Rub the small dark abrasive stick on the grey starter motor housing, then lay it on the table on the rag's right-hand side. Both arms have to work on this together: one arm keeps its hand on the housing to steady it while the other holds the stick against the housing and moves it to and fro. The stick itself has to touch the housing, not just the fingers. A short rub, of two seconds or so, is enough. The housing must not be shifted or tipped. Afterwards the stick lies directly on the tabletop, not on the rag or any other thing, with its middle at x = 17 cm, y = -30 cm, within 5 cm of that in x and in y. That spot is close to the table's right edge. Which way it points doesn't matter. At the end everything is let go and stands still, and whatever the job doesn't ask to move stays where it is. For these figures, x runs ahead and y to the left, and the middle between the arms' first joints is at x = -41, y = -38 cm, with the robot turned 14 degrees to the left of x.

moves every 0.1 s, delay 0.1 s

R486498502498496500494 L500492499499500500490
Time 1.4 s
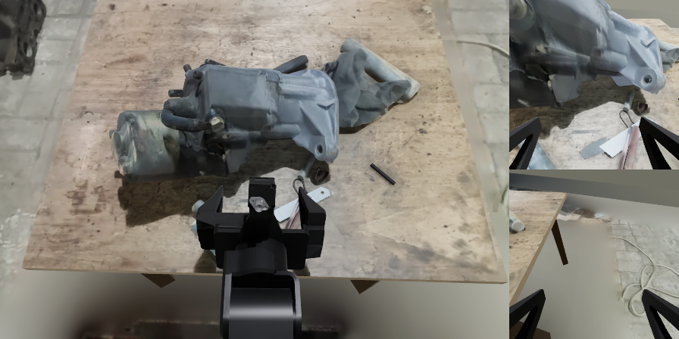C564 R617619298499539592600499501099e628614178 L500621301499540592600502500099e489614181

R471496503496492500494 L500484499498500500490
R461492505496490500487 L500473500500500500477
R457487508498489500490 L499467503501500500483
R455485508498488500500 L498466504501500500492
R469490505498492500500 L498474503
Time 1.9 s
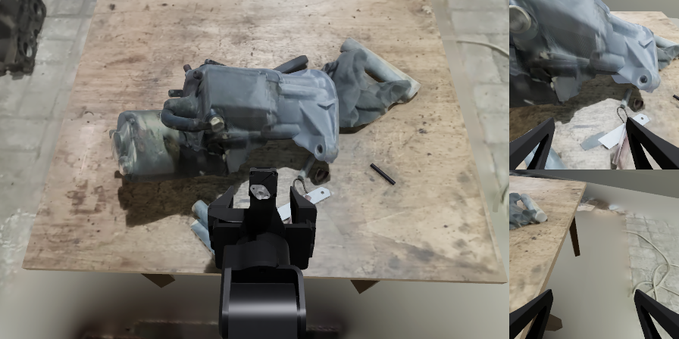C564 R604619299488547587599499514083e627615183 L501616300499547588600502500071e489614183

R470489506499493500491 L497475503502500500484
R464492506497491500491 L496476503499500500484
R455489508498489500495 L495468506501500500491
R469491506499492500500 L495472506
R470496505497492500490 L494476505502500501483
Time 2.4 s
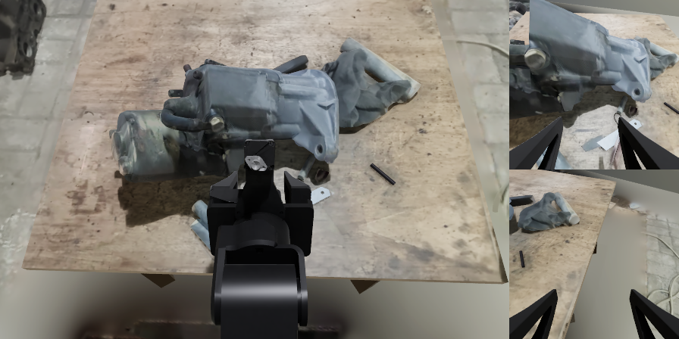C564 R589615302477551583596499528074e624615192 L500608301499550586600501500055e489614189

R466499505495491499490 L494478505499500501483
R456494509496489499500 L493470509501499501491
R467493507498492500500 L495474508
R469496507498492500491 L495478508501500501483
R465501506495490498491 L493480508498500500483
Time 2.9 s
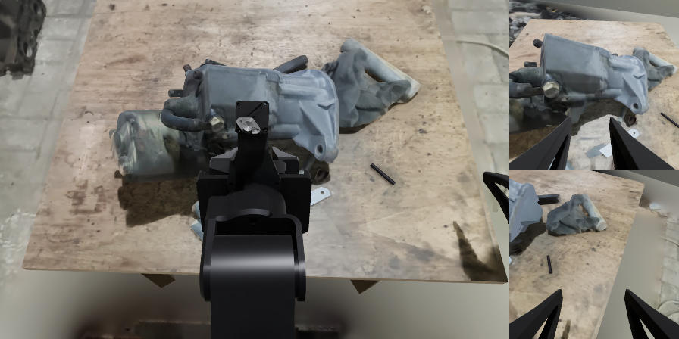C564 R576613305467556576592499540061e620614202 L499600304499554584600501501034e488614196

R456497509495489498495e492493534 L492472513501500500492
R467493508498492500500e497494527 L492478510
R471499507498492498500 L493485509500500501486
R469506508496491497500 L492487512498499501486
R458505511495489498500 L491481518499499501494
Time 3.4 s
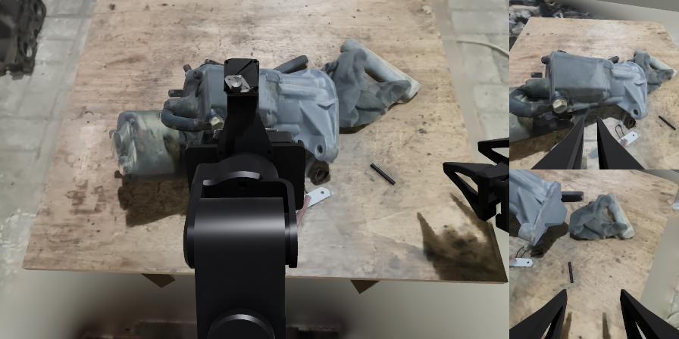C564 R562614309459562567585500552054e618612213 L497593307499557582600500501008e486612205

R469499509497492499500 L493487514
R476511508497492498500e501490524 L491492516498500500496
R480524507496491497500e507489524 L490496518496500500500
R486526508497491494500 L488493521
R498524505498496496500 L490494520498499501500
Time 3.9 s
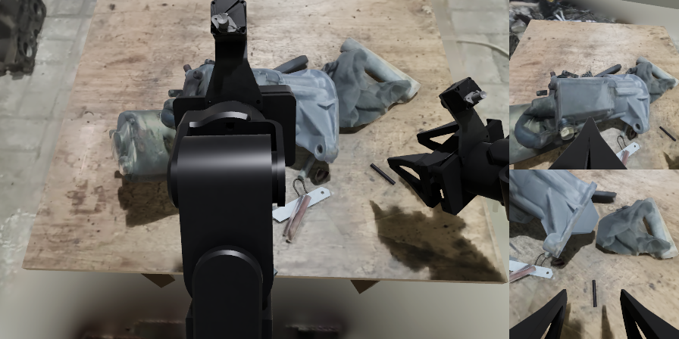C564 R547618314450566557576502565054e615608225 L495588315499560580600500502000e484609216

R501522501498499498500 L492502517496499500500
R502521498498499498500 L492502517
R503518498 L493501514498500500500e488491512
R503514498e509498503 L494502509e487492508
R503513498e509497504 L495501508
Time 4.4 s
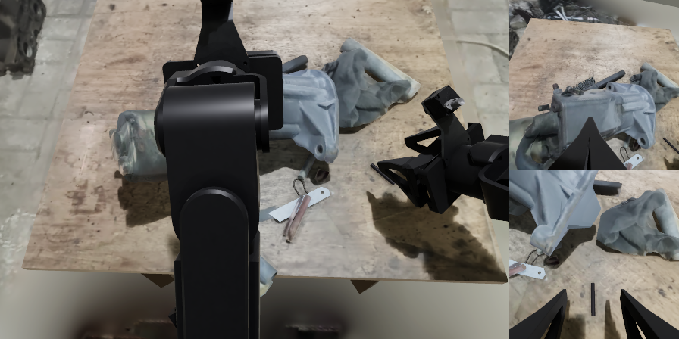C564 R546624315449566555575502566054e616607227 L492588322498563578600498504000e483606223

R503514497499499497500 L500502508499500501500
R502511499 L500503509
R501510499 L500501509499501501500
R502511499 L499502508498501501500
R502510499 L499502507
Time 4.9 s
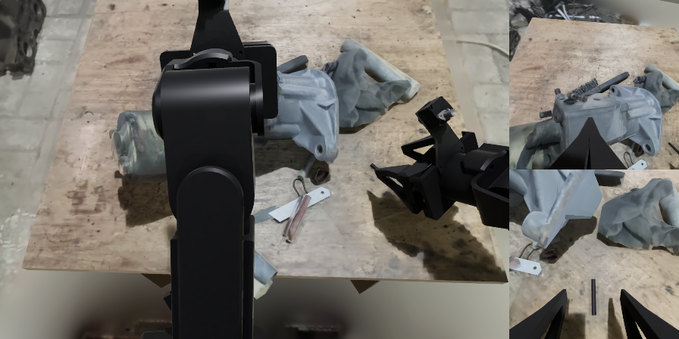C564 R546628315450567555575502567054e618606227 L491589326498564577600499504000e481604225

R502508498 L499500504
R502506498 Le493496501
R502505498 Le493497501
R502505498 L499499501
R502505498 L499499501
